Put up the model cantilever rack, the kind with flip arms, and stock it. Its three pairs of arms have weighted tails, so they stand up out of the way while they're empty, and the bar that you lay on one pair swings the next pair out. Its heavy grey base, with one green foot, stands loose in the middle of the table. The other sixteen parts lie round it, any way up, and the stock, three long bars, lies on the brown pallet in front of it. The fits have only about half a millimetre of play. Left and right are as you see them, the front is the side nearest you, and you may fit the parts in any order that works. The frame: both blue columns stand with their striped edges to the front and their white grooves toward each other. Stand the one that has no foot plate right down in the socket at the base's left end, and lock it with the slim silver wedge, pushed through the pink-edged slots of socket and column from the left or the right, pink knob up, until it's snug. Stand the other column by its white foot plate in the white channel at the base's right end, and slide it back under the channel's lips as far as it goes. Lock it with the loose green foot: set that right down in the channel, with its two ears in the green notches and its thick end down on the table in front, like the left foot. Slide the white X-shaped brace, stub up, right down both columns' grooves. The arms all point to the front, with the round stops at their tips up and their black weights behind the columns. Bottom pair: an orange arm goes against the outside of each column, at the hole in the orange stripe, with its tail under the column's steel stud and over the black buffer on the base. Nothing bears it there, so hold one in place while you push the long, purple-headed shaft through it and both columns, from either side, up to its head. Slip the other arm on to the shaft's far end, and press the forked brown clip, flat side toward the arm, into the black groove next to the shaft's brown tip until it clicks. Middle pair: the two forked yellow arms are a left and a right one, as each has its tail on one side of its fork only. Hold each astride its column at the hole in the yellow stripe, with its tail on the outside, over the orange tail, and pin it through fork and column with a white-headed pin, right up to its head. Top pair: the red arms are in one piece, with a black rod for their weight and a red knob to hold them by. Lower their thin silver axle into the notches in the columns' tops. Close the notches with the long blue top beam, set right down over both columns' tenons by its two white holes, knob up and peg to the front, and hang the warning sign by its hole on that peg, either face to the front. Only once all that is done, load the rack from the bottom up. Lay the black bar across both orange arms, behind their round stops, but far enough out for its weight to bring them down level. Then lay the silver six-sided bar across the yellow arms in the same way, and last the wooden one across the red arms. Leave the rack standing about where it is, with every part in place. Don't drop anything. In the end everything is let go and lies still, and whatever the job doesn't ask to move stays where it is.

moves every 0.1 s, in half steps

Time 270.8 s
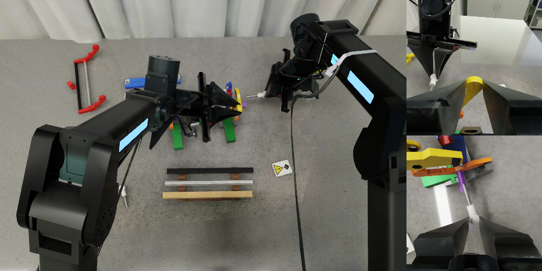C568 R544668347465594506516499599014 L524645324595531505507494400021

R492500499 L501494514500490504490
R490500497 L500492518500488504490
R490500499 L500494516500488504490
R490498501 L495502508498494502490
R492496503 L492504501
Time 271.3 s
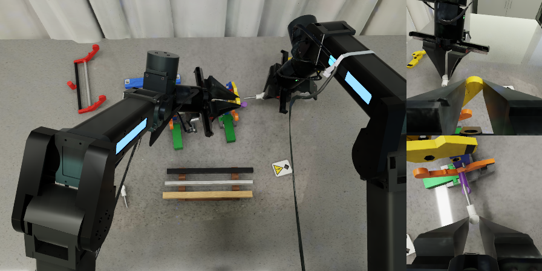C568 R543669347465594505515500599014 L523644328593534512514495401021

R492496503 L492506501
R492496503 L496510504
R492496503 L497512506
R492496501 L497516506
R490496501 L498524504
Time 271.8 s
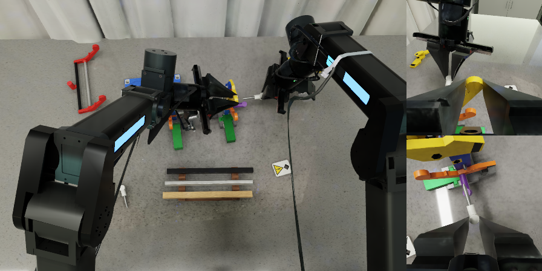C568 R542669346465594505515500599014 L522644329593534512515495401021

R490494503 L500528504
R488494503 L499528506
R490494503 L499526508
R490494503 L499526508
R490492503 L499526506
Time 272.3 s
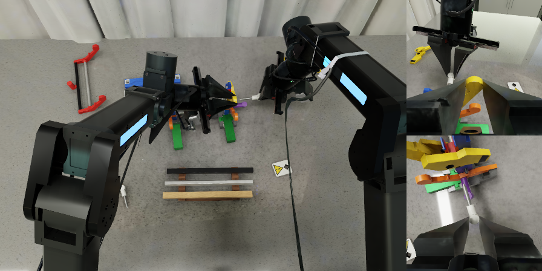C568 R540669346465594505515500599014 L522648331593534512515494401021

R490494503 L499524506
R490494503 L499522506
R490492503 L499522506
R492492503 L499522506
R492492503 L499522506
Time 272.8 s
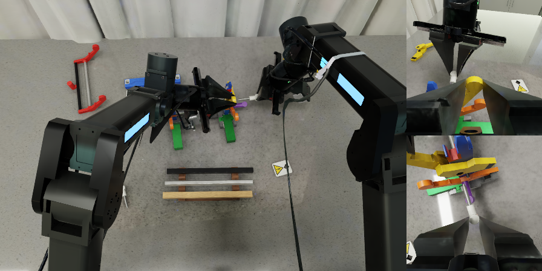C568 R539670346465594505515500599014 L522652333593534512515495401021

R491492505 L499522506
R494492503 L500518502
R496494504 L500512498
R496494504 L500510498
R495492506 L500510498
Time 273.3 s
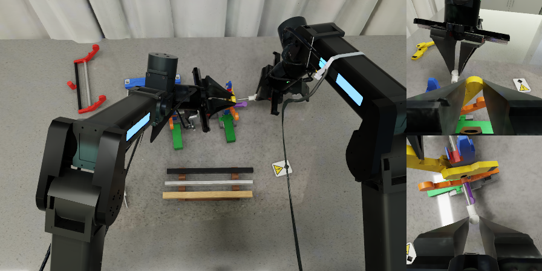C568 R538669346465593505515500599014 L522653334593534512515494401021

R497492506 L500510498
R498496504 L500508498
R500496502 L500508498
L500504498
hold
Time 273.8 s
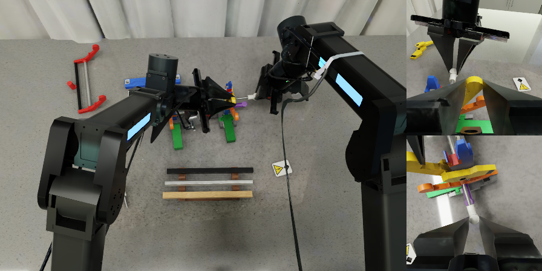C568 R538669346465593506516500599014 L522654334593534512514494401021

hold
hold
hold
hold
L500502500
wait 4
R496498500 L500500500
R490498499500502502490 L500500498
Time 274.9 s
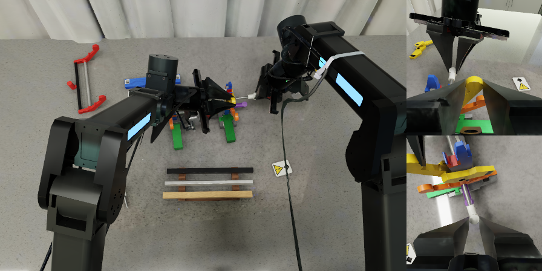C568 R537669346465593506516499599014 L522654334593534511514494401021

R488498499
R488498499
R488500499
R488500499
R488500499
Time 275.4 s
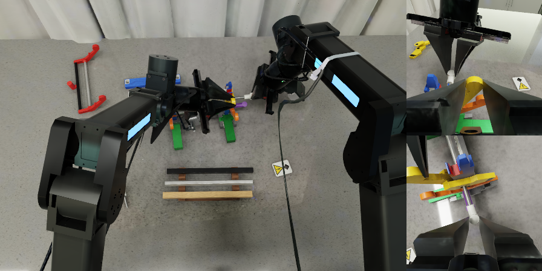C568 R535668346465593506516499599014 L522655334593534511514494401021

R488500499
R490500499
R488500499
R486500499
R486500499
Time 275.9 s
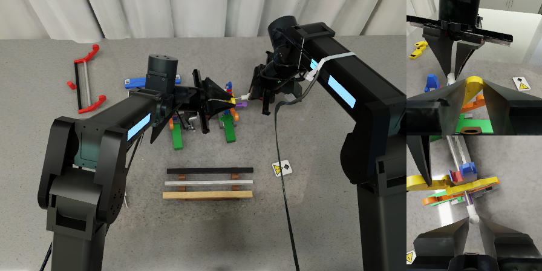C568 R533668345465594506517500599014 L522655334593534511514494401021

R492500499
R494500499
R496502500
R496502500
R496500500
R496500500
R496500500
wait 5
R496502500 L500500500500500500514
R492502499 L500500500500500500513
R488500499 L500500500500500500511
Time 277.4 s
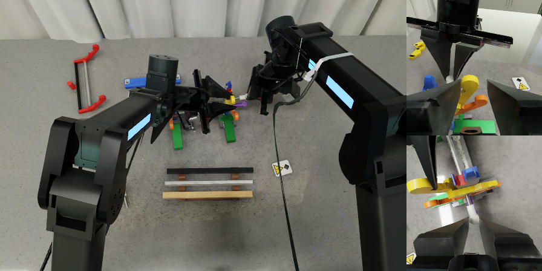C568 R531668345465593506517500599014 L522654333594534511514494401032

R486500497
R488500497
R490500499
R492500499
R490500499
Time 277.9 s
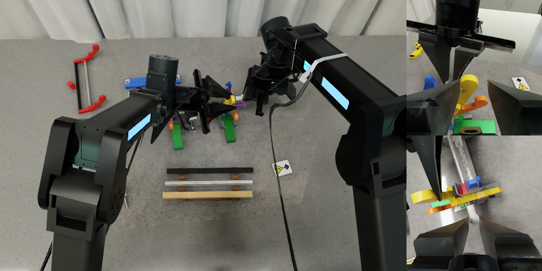C568 R529668345464593506517500599014 L522654333594534511514494401033

R488500499
R488500499
R492500501
R496500502
R496500502
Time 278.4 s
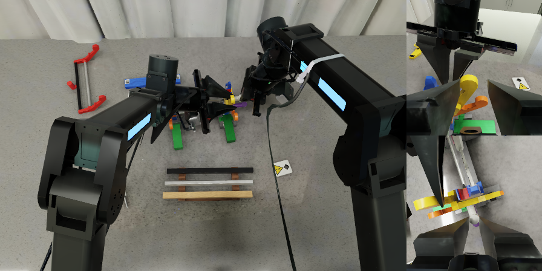C568 R527668344465593506517500599014 L522654333594534511514494401033

R496500502
R496500500
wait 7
R498500500
R500500500
R500500500500500500514
R500500500500500500514
R502500500500500500511
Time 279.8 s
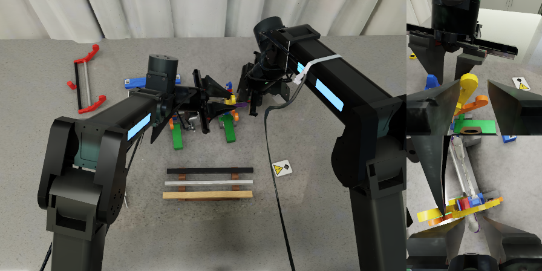C568 R525668345463593507515499599026 L522654333594534511514494401033

R518504500
R522504500496504496500
R514502497
R506502497
R502504498
